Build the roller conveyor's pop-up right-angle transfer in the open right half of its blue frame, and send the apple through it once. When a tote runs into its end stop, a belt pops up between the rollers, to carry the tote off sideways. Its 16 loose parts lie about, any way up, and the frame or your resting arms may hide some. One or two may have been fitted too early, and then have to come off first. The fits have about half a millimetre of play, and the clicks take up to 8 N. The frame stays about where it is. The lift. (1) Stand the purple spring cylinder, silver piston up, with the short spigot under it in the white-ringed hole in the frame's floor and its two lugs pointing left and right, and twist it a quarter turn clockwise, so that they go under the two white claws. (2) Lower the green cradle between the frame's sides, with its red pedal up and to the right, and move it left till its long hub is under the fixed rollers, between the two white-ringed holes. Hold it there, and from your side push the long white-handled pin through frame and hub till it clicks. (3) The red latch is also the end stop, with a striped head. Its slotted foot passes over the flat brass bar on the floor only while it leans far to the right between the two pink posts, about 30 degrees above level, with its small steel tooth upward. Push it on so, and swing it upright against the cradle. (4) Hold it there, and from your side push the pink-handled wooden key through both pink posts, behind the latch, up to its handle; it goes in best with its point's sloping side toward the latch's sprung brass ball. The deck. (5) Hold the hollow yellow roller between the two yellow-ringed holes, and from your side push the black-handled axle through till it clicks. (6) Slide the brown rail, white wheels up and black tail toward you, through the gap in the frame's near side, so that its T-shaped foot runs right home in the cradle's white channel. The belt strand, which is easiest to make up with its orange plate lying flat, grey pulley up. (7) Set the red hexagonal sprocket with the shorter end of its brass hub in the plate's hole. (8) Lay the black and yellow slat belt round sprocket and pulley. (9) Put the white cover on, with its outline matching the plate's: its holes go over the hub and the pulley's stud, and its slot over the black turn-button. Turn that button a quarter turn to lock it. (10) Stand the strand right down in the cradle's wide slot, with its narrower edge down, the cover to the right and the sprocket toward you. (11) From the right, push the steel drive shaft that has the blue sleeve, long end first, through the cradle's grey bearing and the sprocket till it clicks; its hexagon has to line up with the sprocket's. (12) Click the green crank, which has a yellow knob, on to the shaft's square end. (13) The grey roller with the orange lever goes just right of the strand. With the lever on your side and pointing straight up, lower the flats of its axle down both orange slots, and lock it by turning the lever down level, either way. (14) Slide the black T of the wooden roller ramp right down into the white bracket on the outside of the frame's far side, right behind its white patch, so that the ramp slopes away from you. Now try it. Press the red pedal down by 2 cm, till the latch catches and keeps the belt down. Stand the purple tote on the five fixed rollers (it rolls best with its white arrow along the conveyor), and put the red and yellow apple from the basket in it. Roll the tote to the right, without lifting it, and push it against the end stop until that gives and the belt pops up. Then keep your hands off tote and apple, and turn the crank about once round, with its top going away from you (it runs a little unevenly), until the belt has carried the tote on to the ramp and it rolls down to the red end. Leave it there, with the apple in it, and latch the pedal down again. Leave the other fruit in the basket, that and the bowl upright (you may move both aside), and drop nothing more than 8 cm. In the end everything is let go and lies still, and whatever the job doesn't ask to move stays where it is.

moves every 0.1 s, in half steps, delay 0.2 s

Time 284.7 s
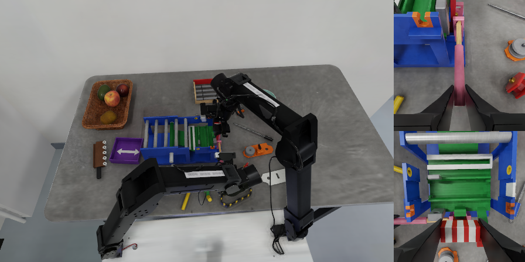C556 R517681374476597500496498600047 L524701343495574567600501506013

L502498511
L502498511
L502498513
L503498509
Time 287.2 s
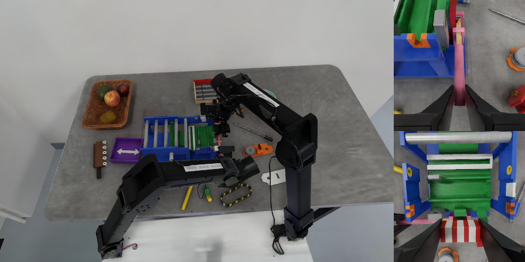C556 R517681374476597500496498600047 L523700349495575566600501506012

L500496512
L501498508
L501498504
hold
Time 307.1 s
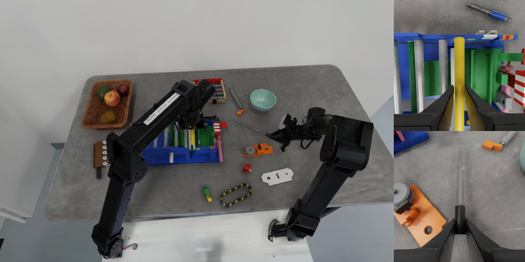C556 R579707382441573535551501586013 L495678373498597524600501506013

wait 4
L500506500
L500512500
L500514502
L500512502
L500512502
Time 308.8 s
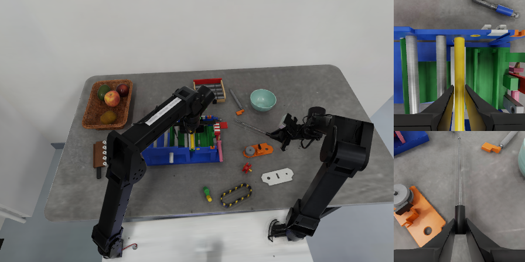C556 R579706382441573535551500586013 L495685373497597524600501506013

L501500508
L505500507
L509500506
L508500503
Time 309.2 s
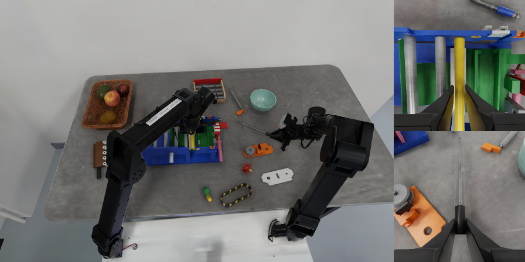C556 R579706382441573535551500586013 L495686374497597525600501506013

L511498504
L513498504
L511498504
L509498504
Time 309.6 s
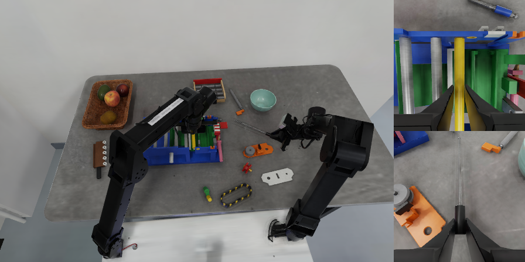C556 R579706382441573535551500586013 L496686374497597524600502506013

L509498504
L511500504
L513500504
L508500503
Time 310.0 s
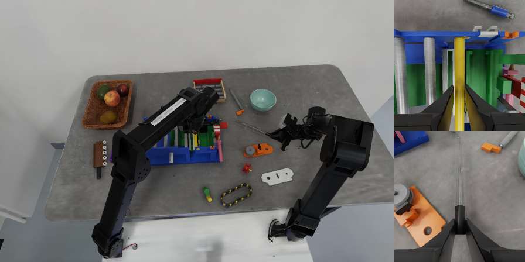C556 R579706382441573535551500586013 L498686374497597524600502506013

L504498503
hold
hold
hold
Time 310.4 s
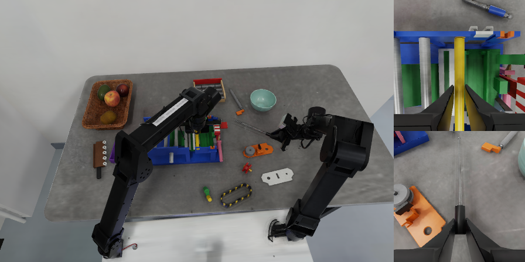C556 R579706382441573535551500586013 L500686374497597524600502506013

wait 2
R489456514507498505490
R477414528515496509490
R466382530518494511490
R462382522516494513490
R462384509514494515490
R460386505514494515490
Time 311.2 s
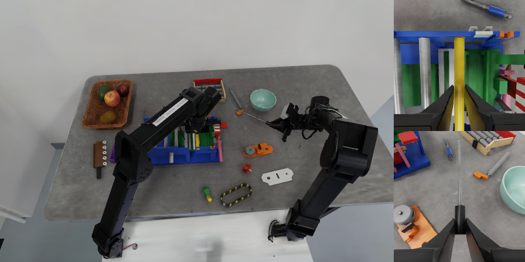C556 R576690388437566541548493587013 L500686374497597524600502506013

R458384496514492515490
R457384490514492513490
R459384480512492512490
R458384476512490512490
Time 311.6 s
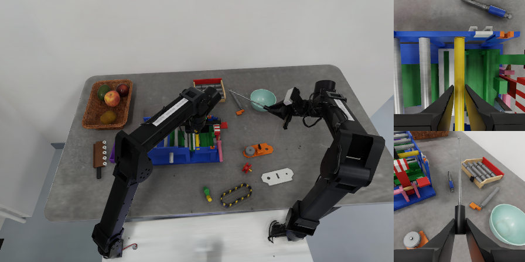C556 R568667389430556544545487588013 L500686374497597524600502506013

R457388468512490514490
R456392462512490514490
R456396451510490512490
R453398445508490512490
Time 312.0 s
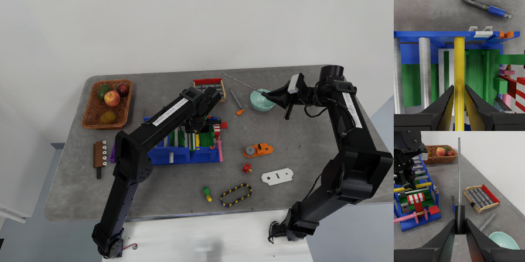C556 R561645385423545545540481589013 L500686374497597524600502506013

R452404437506490511490
R455406433504490511490
R458412427504490511490
R459416422504488511490
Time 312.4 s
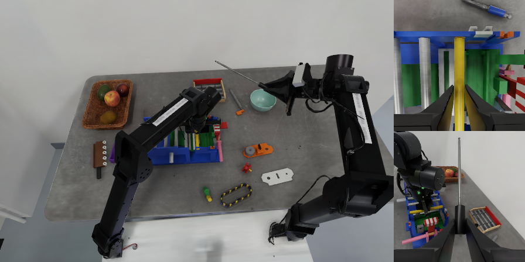C556 R552624374417536542535476590013 L500686374497597524600502506013

R457426413498490510490
R456434407494490509490
R464450416491492506490
R472464428489494504490
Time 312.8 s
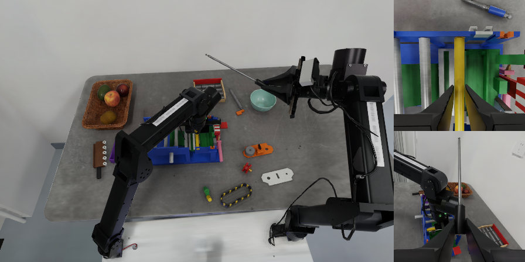C556 R544608358412530537530475592013 L500686374497597524600502506013

R477474435489496504490
R487484457491500503490
R490488455490502500490
R487492447486502499490
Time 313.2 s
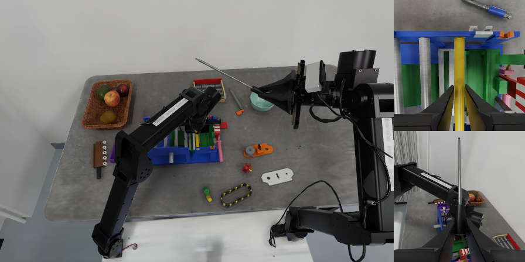C556 R538600344409527530525480595013 L500686374497597524600502506013

R486490432484502499490
R492494454488502498490
R496508457480506496490
R495520446470510495490
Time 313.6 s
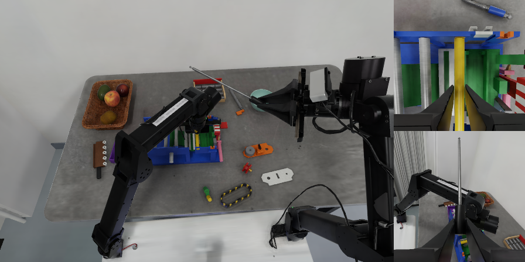C556 R535596332408528526523486596013 L500686374497597524600502506013

R498520443470510495490
R505530448465514492490
R510540455461518489490
R511532474471516491490
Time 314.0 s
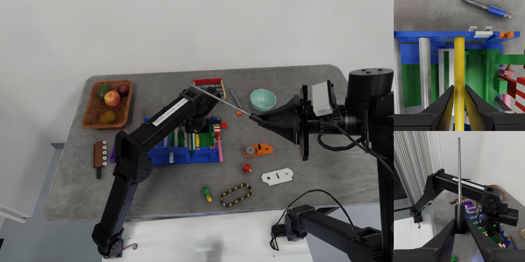C556 R534598320409533523524499597013 L500686374497597524600502506013

R513532484475518491490
R514536488475518489490
R517536485477518490490
R511524494485514493490
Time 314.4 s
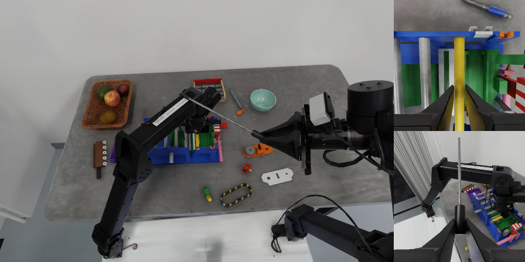C556 R535603313412541522530514594013 L500686374497597524600502506013

R510522502489514494490
R511520504489514492490
R511520504491514492490
R511518504493512495490
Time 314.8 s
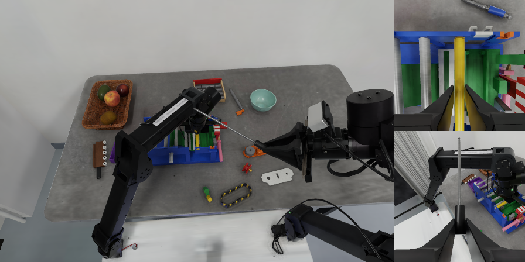C556 R538608309415549522537524589013 L500686374497597524600502506013

R511516504493512495490
R509516504493512495490
R509518504493512495490
R507512507496510497490
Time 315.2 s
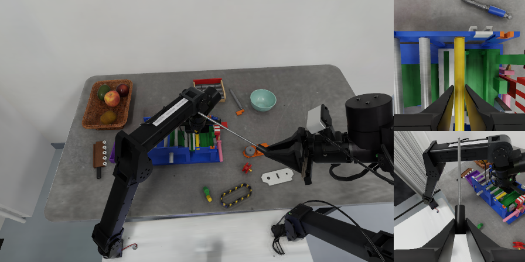C556 R539610308418553523542529586013 L500686374497597524600502506013

R504506509500508498490
R503504509
R502502511502506498490
R502500513
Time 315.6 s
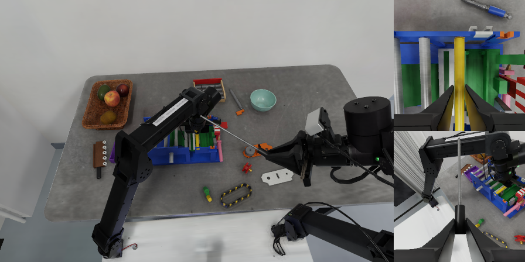C556 R540612307419555523545531584013 L500686374497597524600502506013

R502500513
R501500508
R501500504
hold
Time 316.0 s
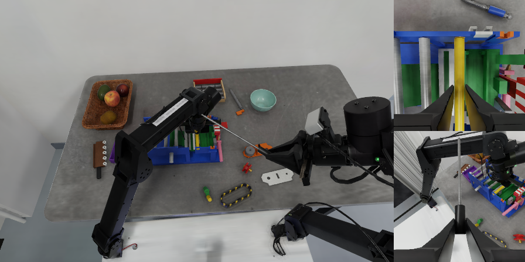C556 R540612308420555525547531583013 L500686374497597524600502506013

hold
hold
hold
R511522496489510494490
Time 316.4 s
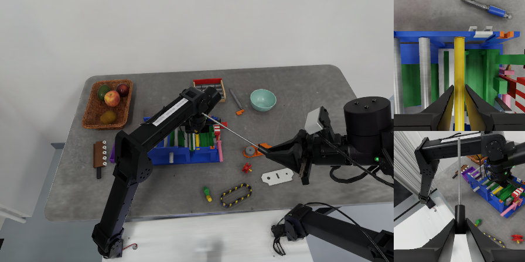C556 R540612309420555526547530583013 L500686374497597524600502506013

R523544494478522488490
R536558500475534483490
R541560507475540483490
R542560516480544484490
R541558522484544485490
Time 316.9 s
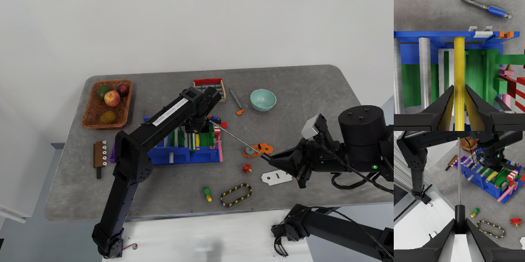C556 R544620307428564528559534573013 L500686374497597524600502506013

R541552532492550488490
R538548535497550491490
R533538543504552499490
R528530548509554504490
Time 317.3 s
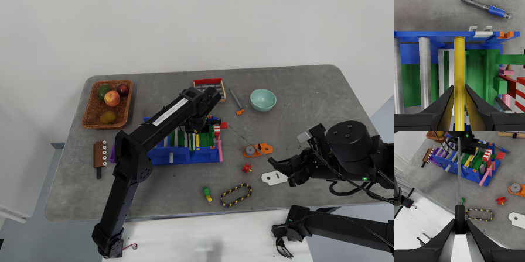C556 R550630309441572536575534556013 L500686374497597524600502506013

R514518547516550513490
R506512548519548520490
R496502544522542526490
R487496536523538531490
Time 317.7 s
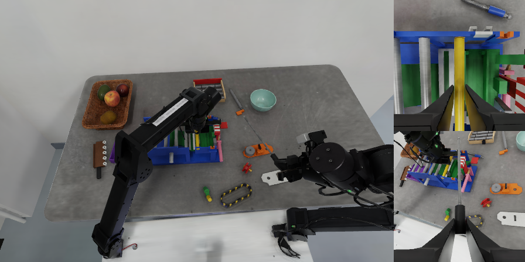C556 R553637317454569556588532534013 L500686374497597524600502506013

R477492526524532537490
R472490519523528541490
R460490507518522544490
R452494495516518546490
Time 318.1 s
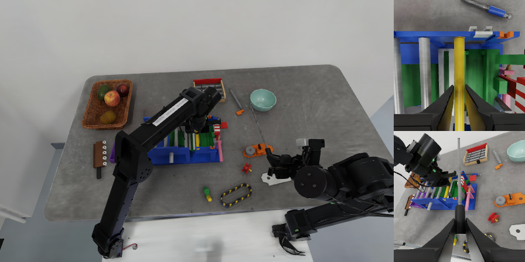C556 R549639321454552572586545523013 L500686374497597524600502506013

R446508486509514540490
R445518480504510533490
R445522476503508529490
R447530478498506522490
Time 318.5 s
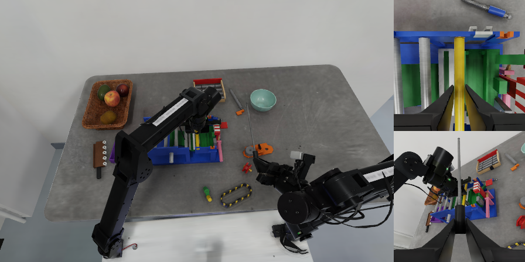C556 R538641319449536578575563520013 L500686374497597524600502506013

R449536481495506515490
R449540479492502511490
R464530483495502507490
R468534488493500505490
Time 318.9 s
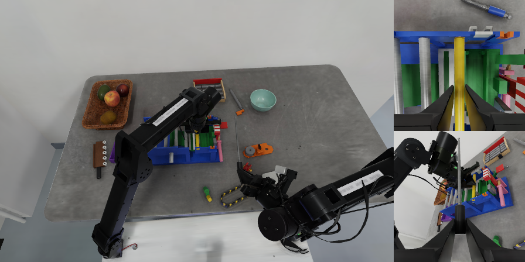C556 R528648314447532578567572517013 L500686374497597524600502506013

R463546489491500503490
R454556486490498500490
R468538488494500499490
R469540492494498499490
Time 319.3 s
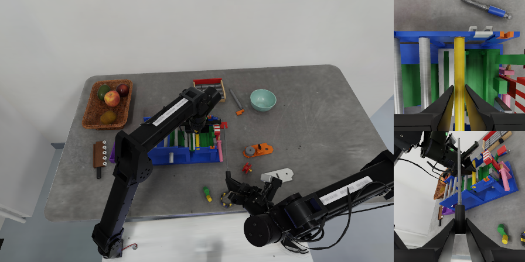C556 R520656311445535576565575512013 L500686374497597524600502506013

R467552494490498498490
R459562491488496498490
R471542493492498499490
R472542495492496501490
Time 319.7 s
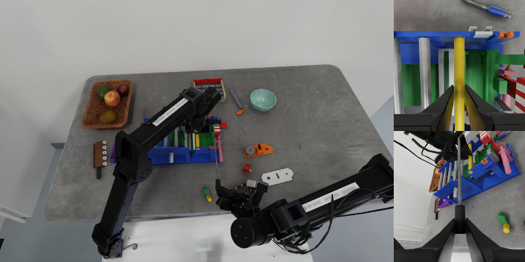C556 R513666309444541572566575509013 L500686374497597524600502506013

R472548499492496501490
R472552497492496499490
R478536498494498499490
R483526493
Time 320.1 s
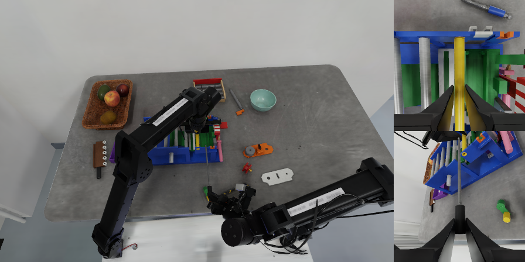C556 R508676308442546568566575505013 L500686374497597524600502506013

R486520489
R488516488
R492510490
R494504497
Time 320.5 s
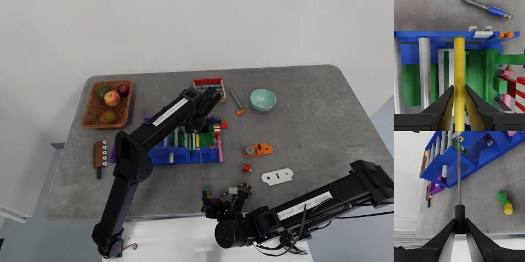C556 R504681305441548565566575504013 L500686374497597524600502506013

R497498508
R495496515
R496498520
R497504518
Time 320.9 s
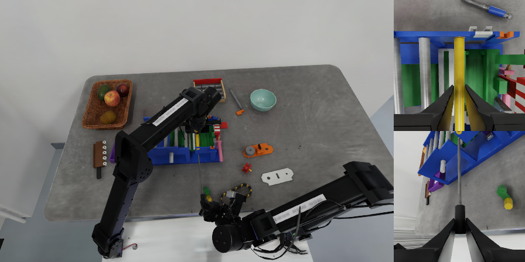C556 R503683304441548565566575504013 L500686374497597524600502506013

R500504512
R501504506
R504502503
R504502503
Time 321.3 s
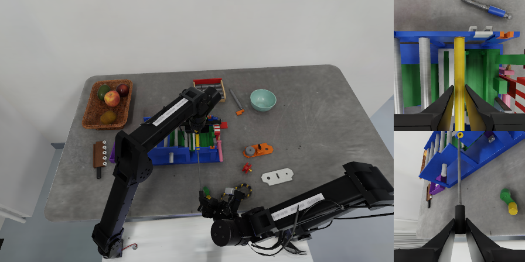C556 R502683307441547566565576503013 L500686374497597524600502506013

R506504503
R506504503
R504502503
R504500503
R502498502
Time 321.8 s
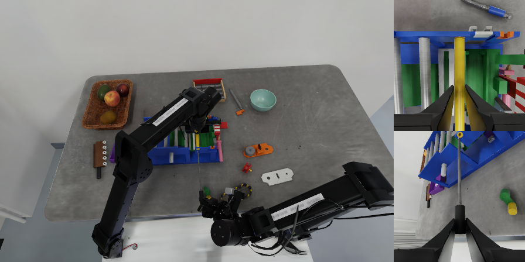C556 R502683307442547566565576503013 L500686374497597524600502506013

hold
hold
hold
hold
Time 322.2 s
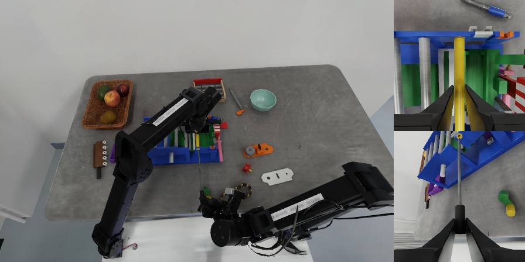C556 R502683307442547567566575504013 L500686374497597524600502506013

R499502506502502502490 L502500502498500498490
R498504512505504505490 L501500504494502499490
R498504510503504505490 L501498504494502497490
R499502506
L501502504
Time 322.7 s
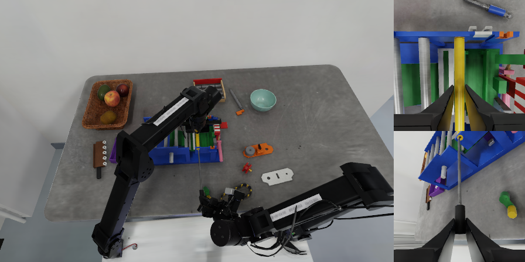C556 R502684308442545568565576504013 L500686374497597523600502506013

L501502504
L501502504
L501502504
L501502504
L501502504
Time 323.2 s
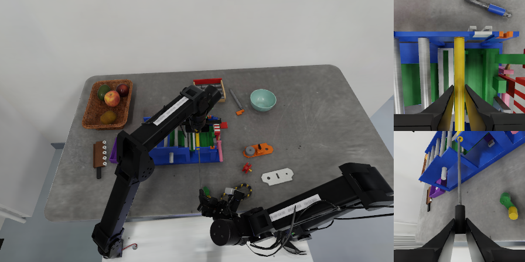C556 R502684308443545569565576504013 L500686374497597522600502506012

L501502504
L501500504
L501502504
L501502504
L501500504
L501500504
L501502504
L501502504
L501500504
L501502504
L499502504
R496506499 L500502502
R494510497 L500502498
R494508497
hold
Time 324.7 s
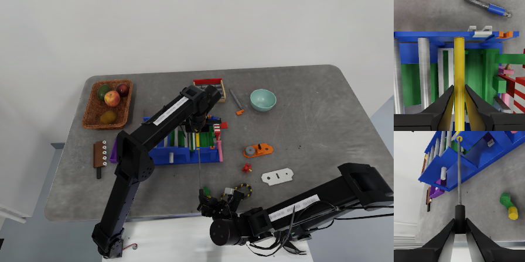C556 R502684308443545569565576504013 L500686374497597522600501506012

hold
hold
hold
R500498502 L500500498
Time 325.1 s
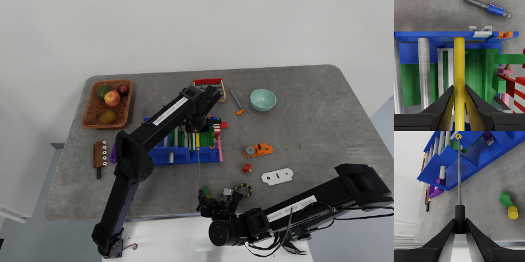C556 R501685308443545569565576504013 L500686374498597523600501506012

R499498504 L501500496
R499498508 L501500494
R498500510 L501502492
R496500509 L501502492
R496500509 L500500490
R498500510 L500500490
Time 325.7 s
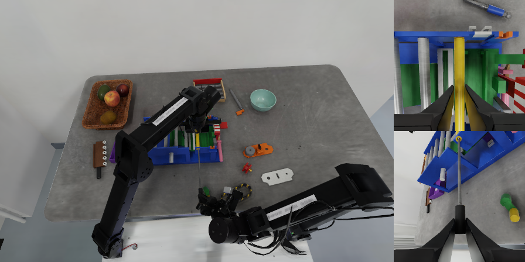C556 R501685310443545569564576504013 L500686374498597523600501506012

R500500510 L500500490
R499500506 L500500490
L500502490
L500502490
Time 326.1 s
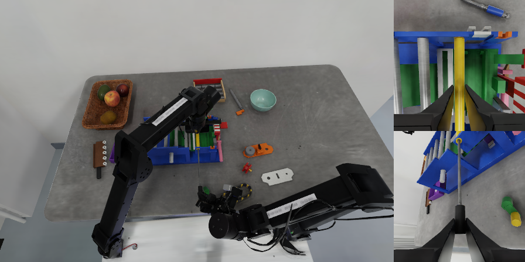C556 R501685312443545569564576504013 L500686374499597524600500506012

L500500490
L500500490
L500502490
L500502490
L499502492
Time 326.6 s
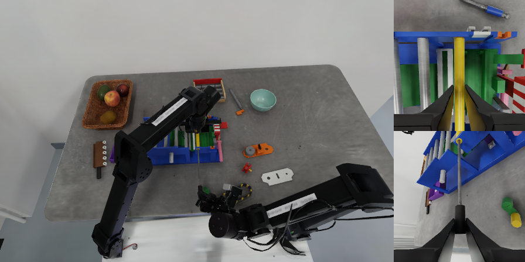C556 R501685312443545569565576504013 L500686374499597524600500506013

L499502492
L499502492
L499502492
L499502492
L499502492
L499502492
L499502494
L499502494
L499502496
L499502496
L501502496
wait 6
R504498499 L500502502
R506494501498498500490 L499502506
R508492503498496500490 L501502506
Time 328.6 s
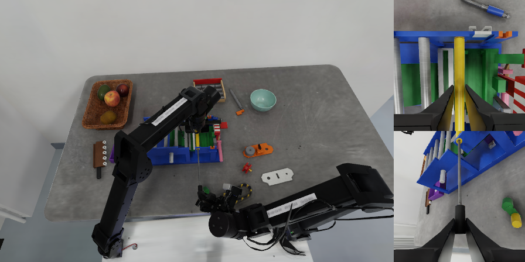C556 R501685312443545569565576504013 L500686374498597524600500506013

R509492506 L501500504
R505494505 L501500504
R503496505 L501500504
R503496505 L501500504
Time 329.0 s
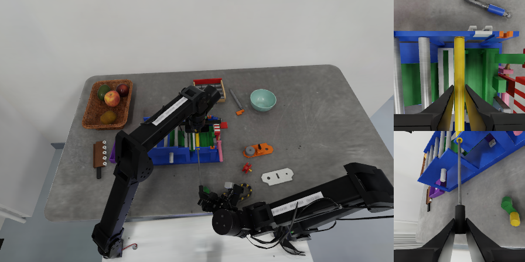C556 R502684312441546566564577504013 L500686374498597523600501506013

R503496507 L501500504
R503496507 L501500504
R501496506 L501500504
R501496504 L501500504
R501496504
R501496504
R501496504
R501496504
R501496504
R501496504
R501496504
R501498504
R502498502
R502496502
R502496502
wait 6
R501498504
R501498508
R500498512
R499498516
R500500500
